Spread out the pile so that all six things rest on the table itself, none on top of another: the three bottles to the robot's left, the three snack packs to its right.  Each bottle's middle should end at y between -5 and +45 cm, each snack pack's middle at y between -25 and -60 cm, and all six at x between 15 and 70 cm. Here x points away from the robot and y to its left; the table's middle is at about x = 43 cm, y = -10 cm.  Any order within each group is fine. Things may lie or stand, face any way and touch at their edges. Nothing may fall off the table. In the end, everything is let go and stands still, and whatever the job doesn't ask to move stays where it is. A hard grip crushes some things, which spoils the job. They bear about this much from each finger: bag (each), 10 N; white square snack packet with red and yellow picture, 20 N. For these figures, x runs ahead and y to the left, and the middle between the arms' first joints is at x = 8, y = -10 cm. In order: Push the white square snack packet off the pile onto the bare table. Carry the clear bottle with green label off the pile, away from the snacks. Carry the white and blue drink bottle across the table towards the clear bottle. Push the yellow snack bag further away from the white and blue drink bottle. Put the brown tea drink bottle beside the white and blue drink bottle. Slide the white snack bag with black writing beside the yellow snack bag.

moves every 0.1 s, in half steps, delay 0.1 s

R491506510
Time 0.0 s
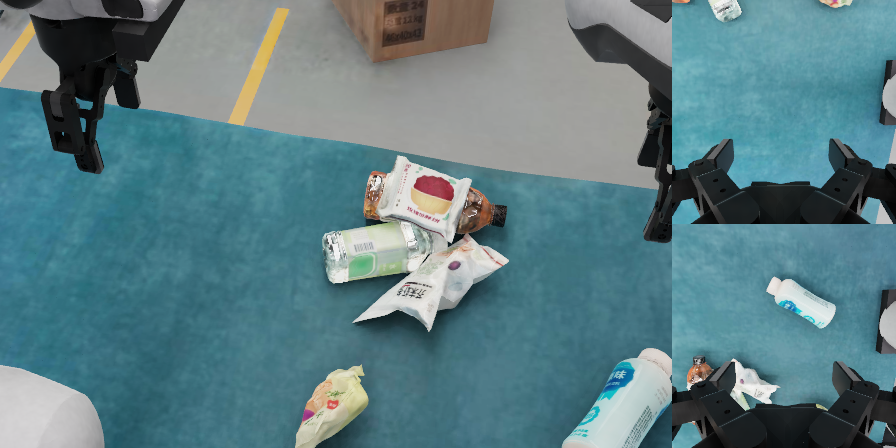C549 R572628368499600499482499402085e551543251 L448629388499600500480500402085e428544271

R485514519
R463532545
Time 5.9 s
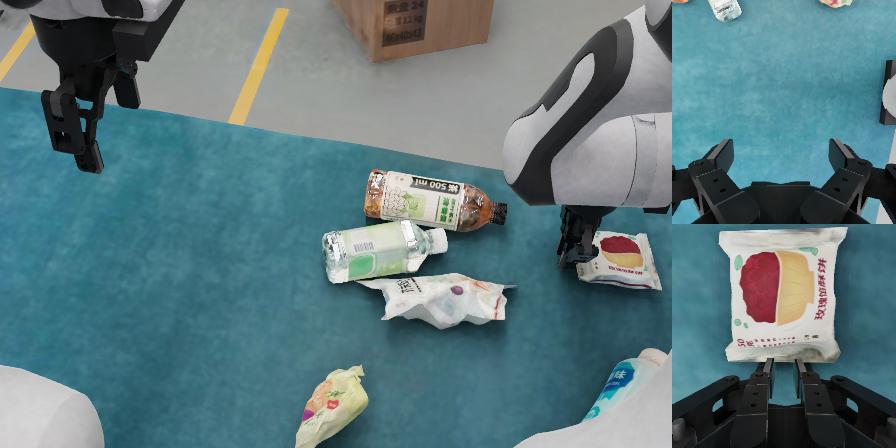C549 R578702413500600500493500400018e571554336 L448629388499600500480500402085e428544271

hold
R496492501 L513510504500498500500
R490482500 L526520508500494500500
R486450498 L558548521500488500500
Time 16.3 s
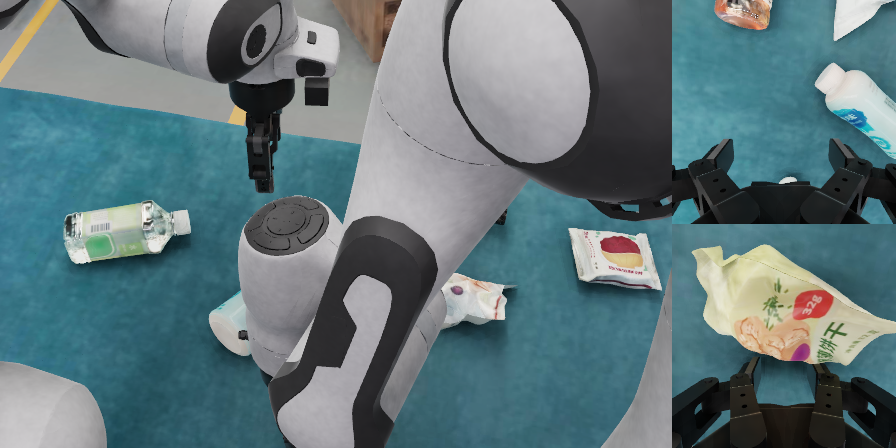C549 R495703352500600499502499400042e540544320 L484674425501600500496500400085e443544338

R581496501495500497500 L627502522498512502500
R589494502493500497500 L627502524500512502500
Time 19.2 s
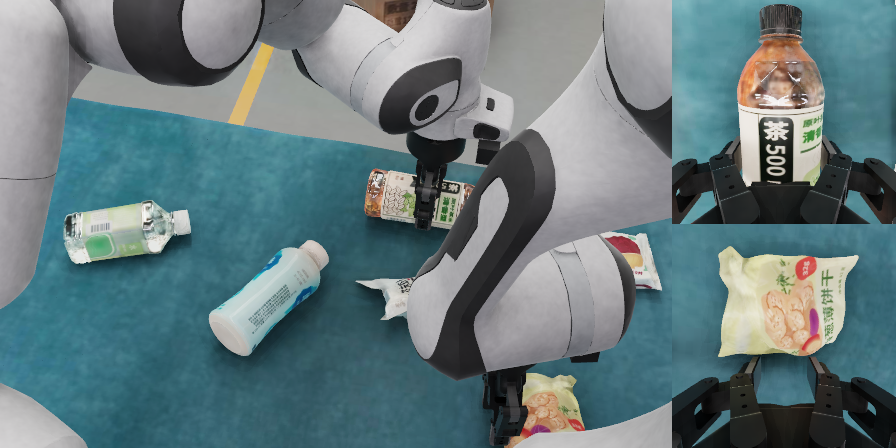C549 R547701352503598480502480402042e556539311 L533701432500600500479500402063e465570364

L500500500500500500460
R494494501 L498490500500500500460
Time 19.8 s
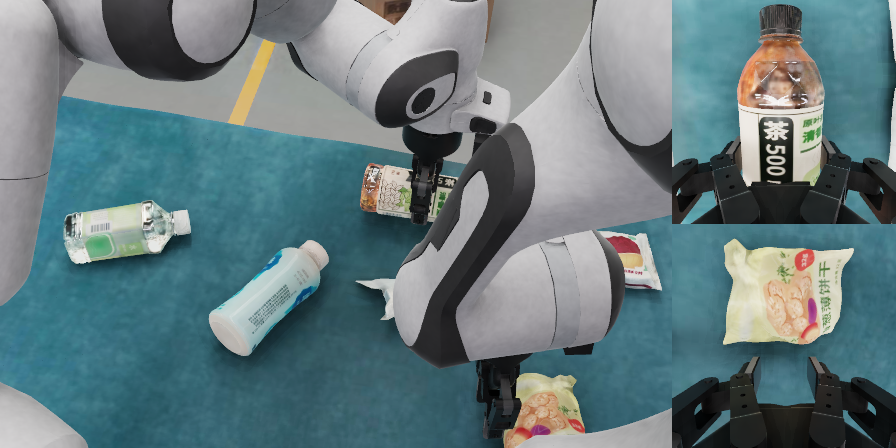C549 R545698353503598480502480402042e554538307 L532698432500600500479500402062e464568363

R482412537 L393454503
R488430563506504501540 L381480501
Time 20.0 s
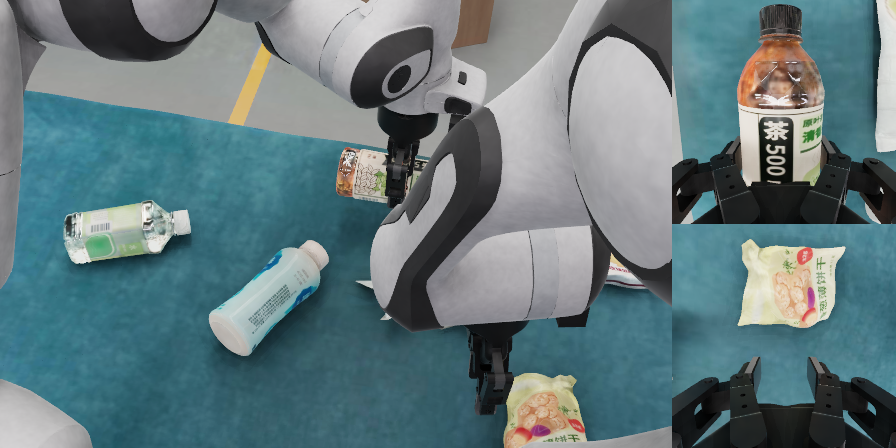C549 R542687357503598482502482402042e549536294 L520691433499600500480500402062e458561359

R485448583508506501540 L381490503
R483474604512506502539 L389508502
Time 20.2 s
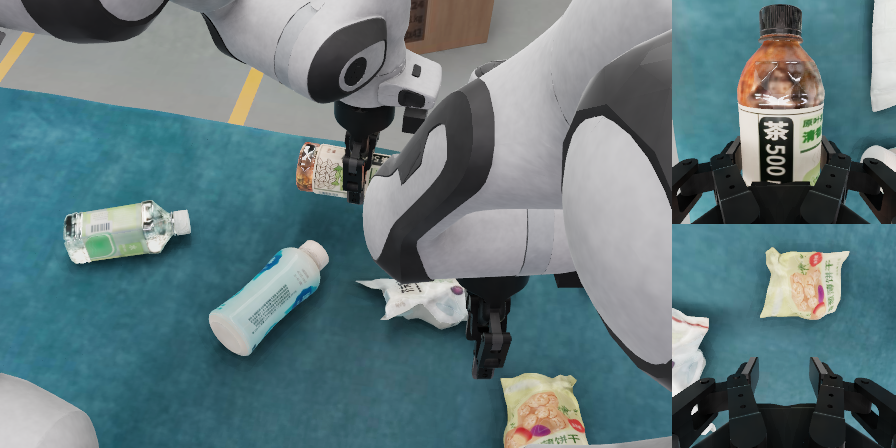C549 R540680364502599485500485401050e547536290 L507690434499600500480500402062e453557357

R484484616514506502531 L393520503
R486490612516506501522 L423534502
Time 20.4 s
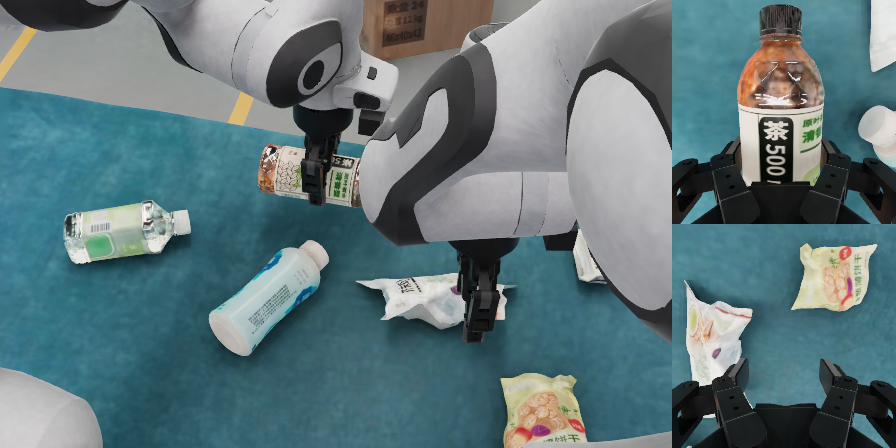C549 R539677376501600491498491400067e549536294 L494692434499600500480499402062e448556356

R486492598512504500513 L448540502
R488494565508502501505 L485532505
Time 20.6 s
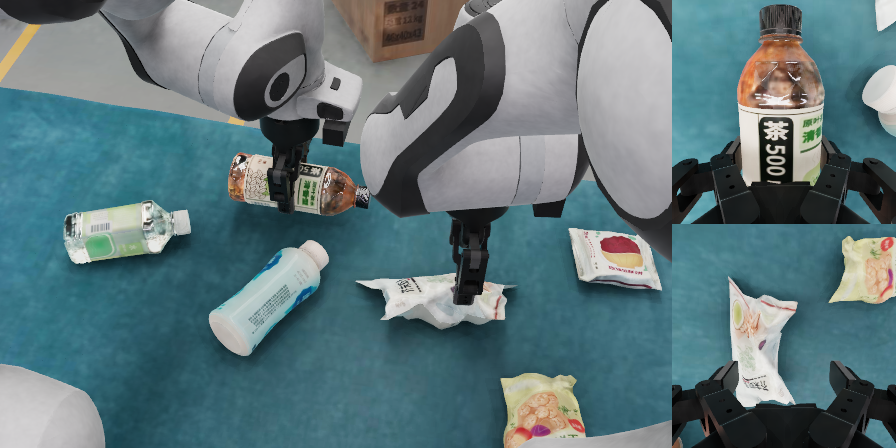C549 R537676385500600495496495400080e551537300 L487695434499600499480499402062e446556357

R493498544504502499500 L497522505
R500502514 L503504506500500500523
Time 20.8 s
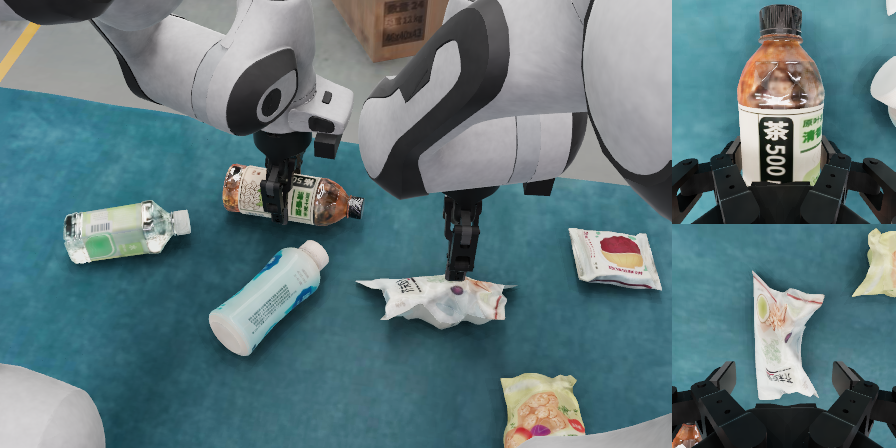C549 R536675393500600499495499400085e552538305 L485700433500600499479499402062e446558359

R501502506 L503498506500500500523
L503498504500500500523
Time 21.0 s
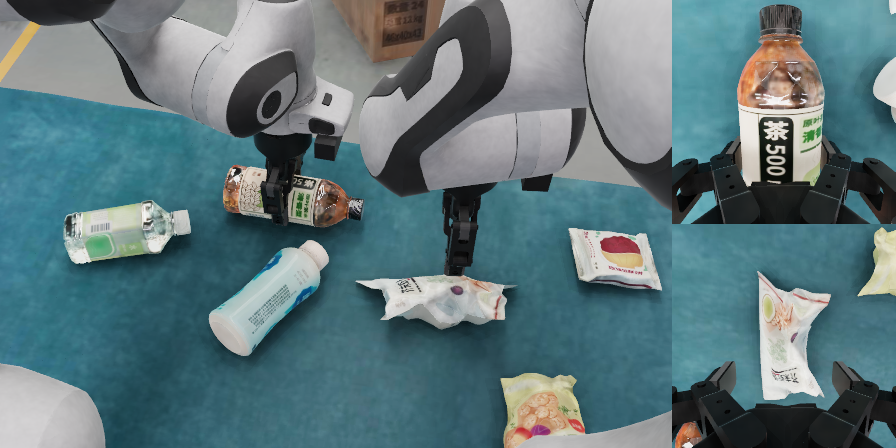C549 R536675394500600500495500400085e553538306 L485701434500600500479500402065e446558360

L500498502500500500516
L500500498500500500507
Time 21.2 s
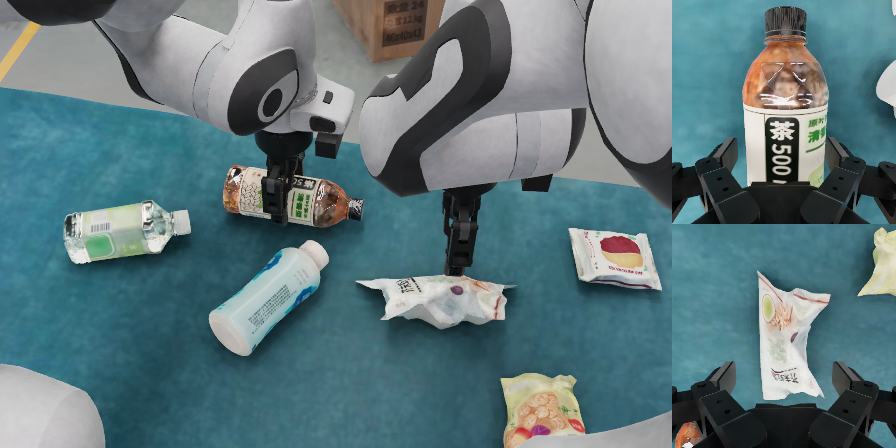C549 R536675394500600500495500400085e553538306 L485700434500600500479500402081e446558360

hold
hold
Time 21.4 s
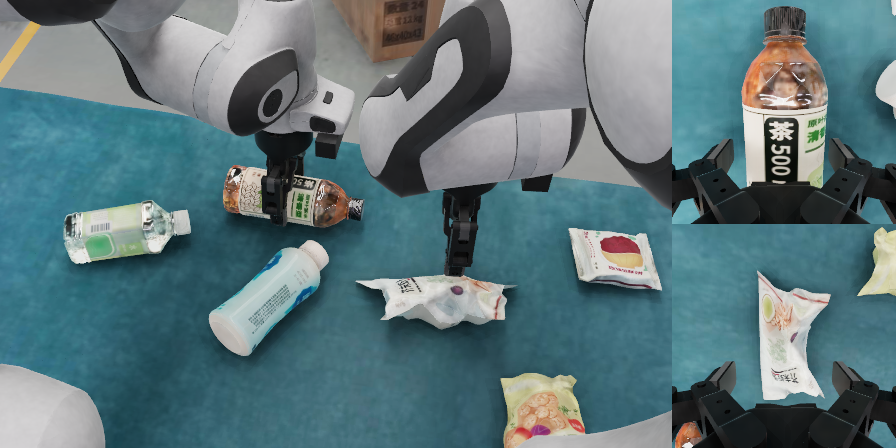C549 R536675394500600500495500400085e553538306 L485701434500600500479500402085e446558360

hold
hold
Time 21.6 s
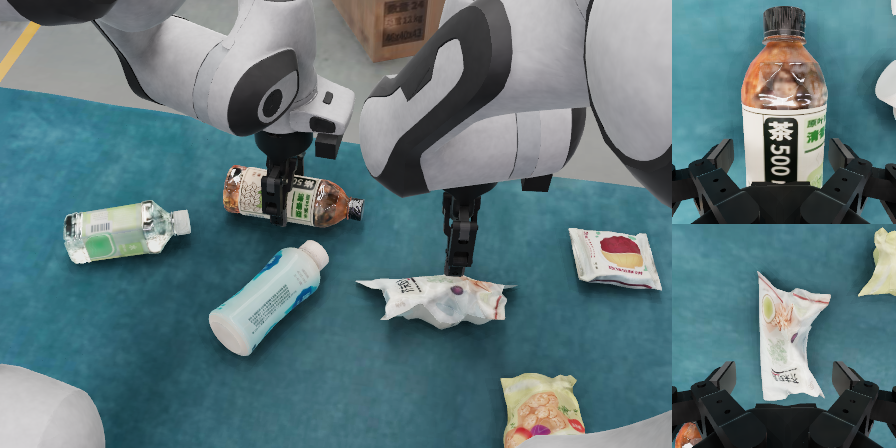C549 R536675395500600499495499400085e553538306 L485701434500600500479500402085e446558360

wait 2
R498516500 L500486500
R498534500 L500472500
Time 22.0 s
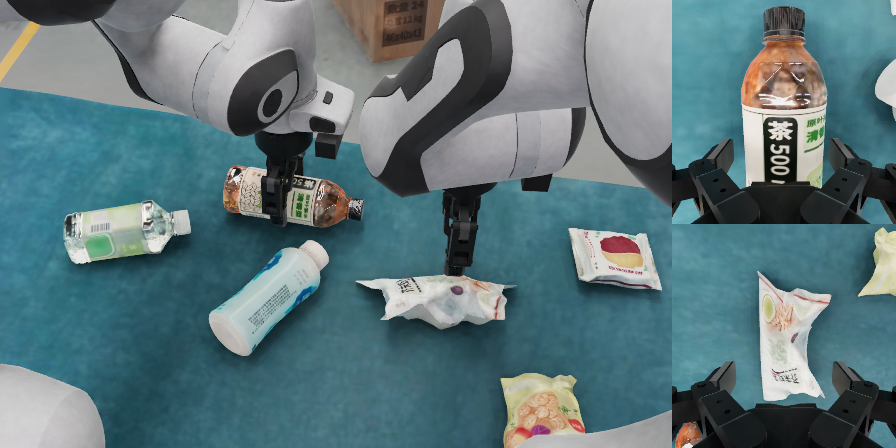C549 R536675395500600499495499400085e553538306 L485700434500600500479500402085e446558360

R496572503 L498434498
R498598502 L495408497
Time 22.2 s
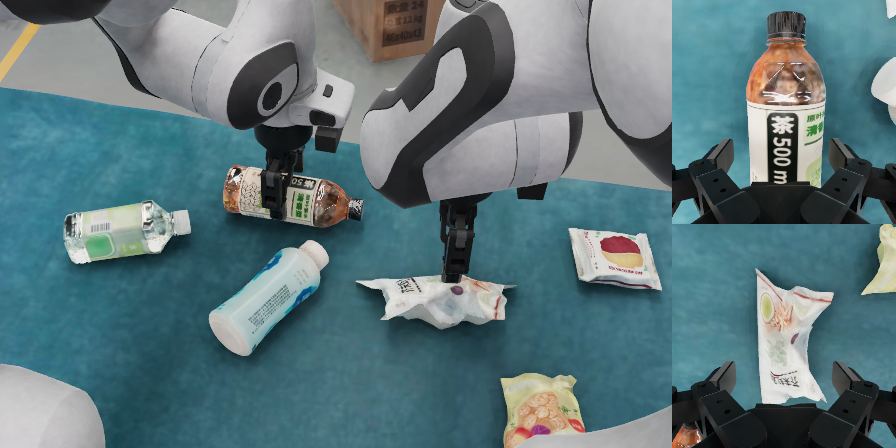C549 R535680394500600499495499400085e555539311 L485696434500600500480500402085e445556357

R500604502 L476388492
R501592504502502500500 L464390488
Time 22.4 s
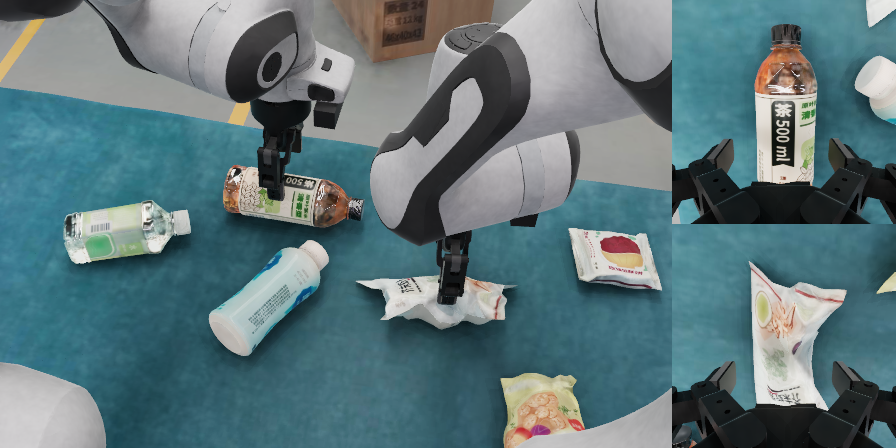C549 R535691394500600499495499400085e558543321 L484685435500600501480501402085e444551351

R503560506 L449408484
R504544501502502500500 L446420482
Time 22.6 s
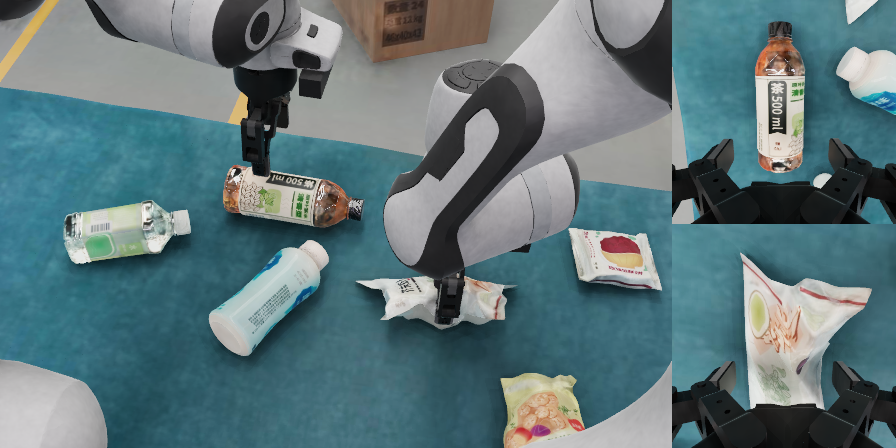C549 R535699394500600499494499400085e560547328 L481676434500600501480500402085e442547344

R524522498502504500491 L459448484
R541512493502504500491 L476466490
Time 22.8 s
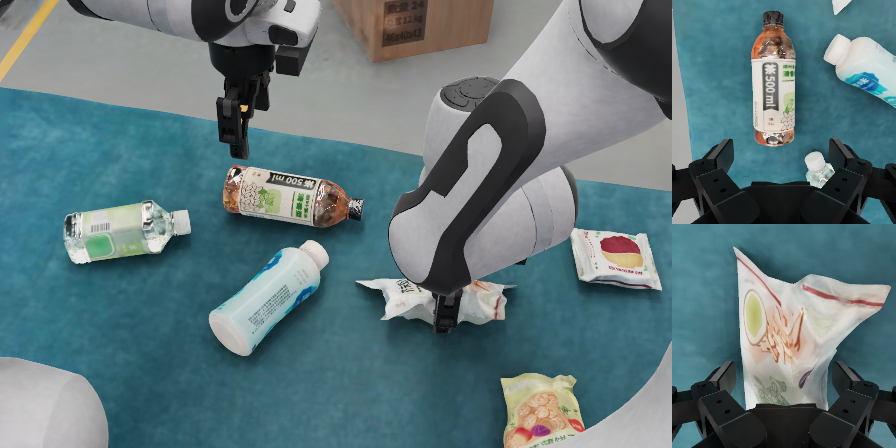C549 R535703394500600499493499400085e560550332 L475667432500600500480500402085e440543337

R558504484500502500495 L493490497
R569500479500502500500
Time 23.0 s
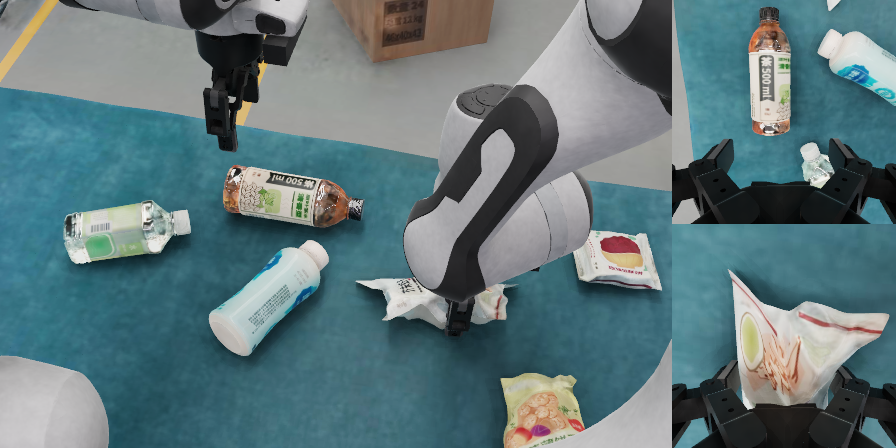C549 R541705393500600500492500400076e562550333 L472663431500600500480500402085e440541333

R587498474500504500500
R593498473502504500500
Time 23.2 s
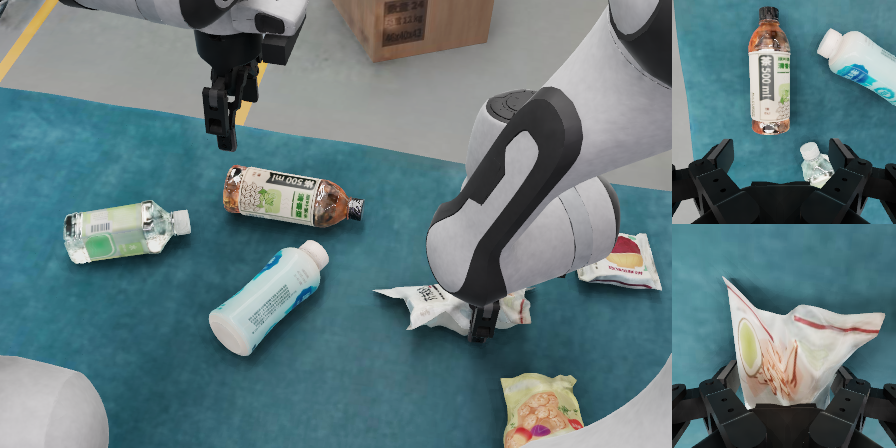C549 R546705392500600499491499400076e563549332 L472663431500600500480500402085e440541333

R593498473500504500500
R591498473500504500500
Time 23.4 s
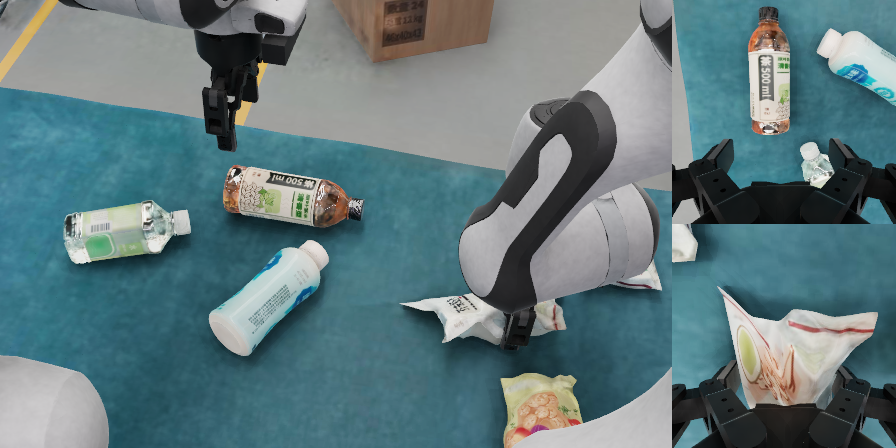C549 R559705389500600500488500401076e568548329 L472663431500600500479500402085e440541333

R567500479500504500509
R546500484500502500509
